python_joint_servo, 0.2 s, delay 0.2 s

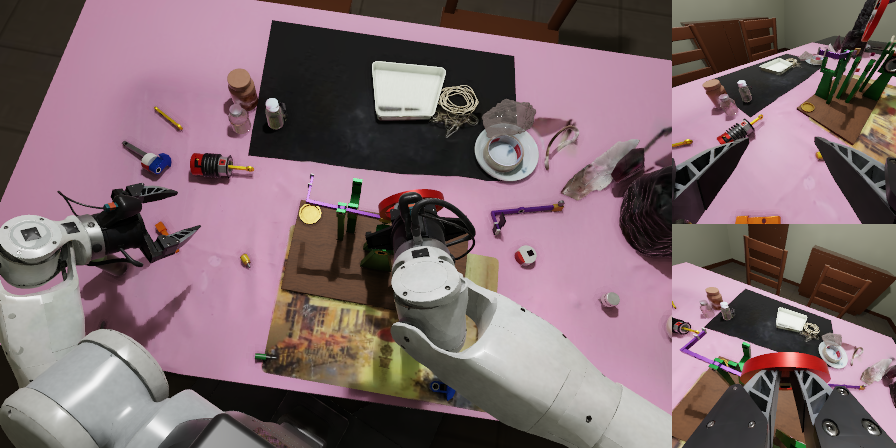R joints 11 -51 -14 -125 114 24 -54, 444 32 274, 68 38 -62, 61 -77 20, 9. L joints 122 -79 -152 -123 1 29 -81, 253 396 164, 75 -32 -58, -40 -92 -1, 80. Camera 152 -5 960, 28 17 -95, 53 -85 0
right.servo_j([0.191, -0.892, -0.240, -2.179, 1.998, 0.418, -0.951])
right.gripper.move(0.009)
left.servo_j([2.135, -1.383, -2.654, -2.142, 0.026, 0.506, -1.414])
left.gripper.move(0.080)

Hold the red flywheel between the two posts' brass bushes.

right.servo_j([0.210, -0.921, -0.256, -2.195, 2.151, 0.370, -1.089])
right.gripper.move(0.000)
